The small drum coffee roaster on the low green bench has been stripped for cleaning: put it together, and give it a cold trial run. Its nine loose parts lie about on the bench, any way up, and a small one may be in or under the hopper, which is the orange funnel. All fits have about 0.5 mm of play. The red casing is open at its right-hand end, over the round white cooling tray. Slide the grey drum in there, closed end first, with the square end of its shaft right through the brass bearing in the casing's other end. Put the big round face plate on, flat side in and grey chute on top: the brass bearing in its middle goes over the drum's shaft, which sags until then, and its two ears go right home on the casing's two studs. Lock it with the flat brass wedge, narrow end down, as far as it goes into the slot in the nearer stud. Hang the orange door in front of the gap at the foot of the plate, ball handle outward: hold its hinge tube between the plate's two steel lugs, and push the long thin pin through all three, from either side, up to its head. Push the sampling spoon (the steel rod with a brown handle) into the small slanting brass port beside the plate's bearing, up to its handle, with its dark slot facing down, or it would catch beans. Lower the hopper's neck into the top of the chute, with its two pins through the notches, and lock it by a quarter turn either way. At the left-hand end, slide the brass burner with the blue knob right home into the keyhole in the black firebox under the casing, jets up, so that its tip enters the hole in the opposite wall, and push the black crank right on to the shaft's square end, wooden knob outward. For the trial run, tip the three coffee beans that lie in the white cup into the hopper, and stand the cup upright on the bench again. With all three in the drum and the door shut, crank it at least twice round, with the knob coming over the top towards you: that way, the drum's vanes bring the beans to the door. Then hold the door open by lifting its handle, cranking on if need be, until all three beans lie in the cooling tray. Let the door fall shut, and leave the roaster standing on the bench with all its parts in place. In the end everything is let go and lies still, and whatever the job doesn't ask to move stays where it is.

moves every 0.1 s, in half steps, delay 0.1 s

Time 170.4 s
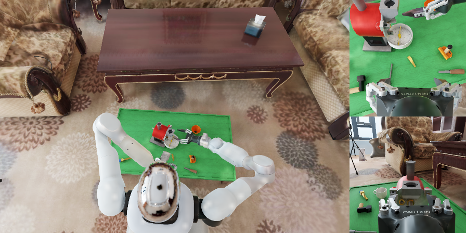C559 R507813402412526539541499591068e617738314 L495820351515590540593502463101e418707363

R506510495
R504508496
R502506498
R502504498
hold
hold
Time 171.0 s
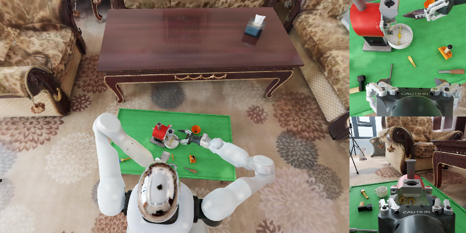C559 R508814401412526539541499591068e617738314 L495820351515590540593502463101e418707363

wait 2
R521490494 L503510510494494501460
R543480488 L508520519488486501460
R561468488 L511526531486482501460
R561462486 L514528535486480501460
R555466488 L511526533488482499465e480552500
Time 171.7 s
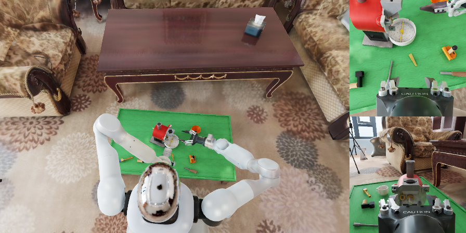C559 R517810398412527539540500592068e621735308 L496824355510594534596500471055e417711364

R555468488 L511526533488482499477e478562498
R559464486e521490448 L507530531486480501491
R561464488e521490448 L511528533486480501500
R559464488 L511528533486480499500e492554497
R559464486 L513528533486480499500e489564495
